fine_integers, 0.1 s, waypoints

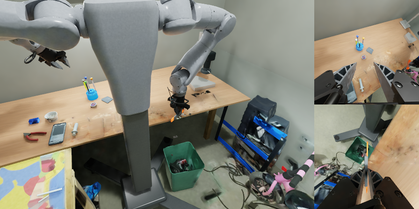R 88 -284 24, 1 0 -100, 87 50 1, 5. L 334 278 315, 35 -38 -85, -40 -89 23, 45. Camera -628 101 707, 75 -27 -60, -34 -94 -1
8805,-28432,2412,15654,27150,69,495,33403,27750,31544,27041,-4924,6181,4483

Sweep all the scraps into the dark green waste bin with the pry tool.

7314,-29117,2413,15703,27198,-6,0,33404,27726,31538,27052,-4944,6235,4568
